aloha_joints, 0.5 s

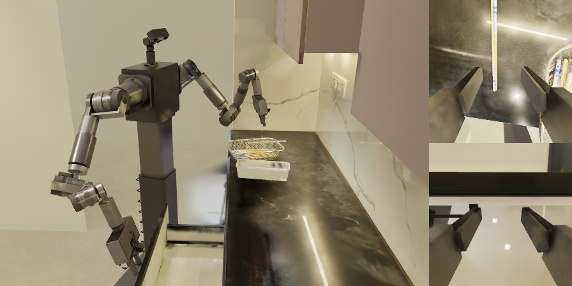R joints 100 -48 -43 -74 38 104 -61, 338 -777 158, 30 9 -95, 29 -96 0, 43. L joints -127 -79 118 -118 -24 137 -67, 487 414 341, 19 9 -98, 48 -88 1, 42. Camera 944 -1678 989, -32 88 -34, 94 34 0
[-2.223, -1.379, 2.057, -2.061, -0.425, 2.396, -1.176, 0.53, 1.748, -0.832, -0.748, -1.292, 0.657, 1.822, -1.064, 0.54]

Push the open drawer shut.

[-2.223, -1.379, 2.057, -2.061, -0.425, 2.396, -1.176, 0.53, 1.814, -0.844, -0.791, -1.263, 0.640, 1.800, -1.052, 0.53]
